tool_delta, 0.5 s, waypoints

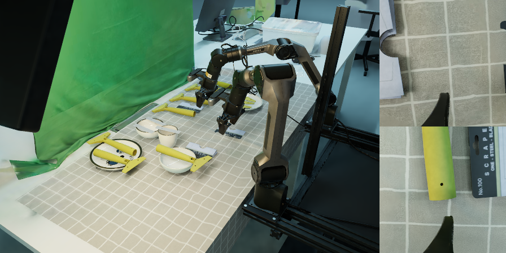R 59 680 1351, -24 96 14, 50 0 86, 73. L 143 669 1117, -16 96 22, 60 -8 79, 73. Camera 746, 0 52 86, 100 0 0

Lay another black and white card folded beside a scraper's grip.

R390454458498493503499 L504384490498505497499
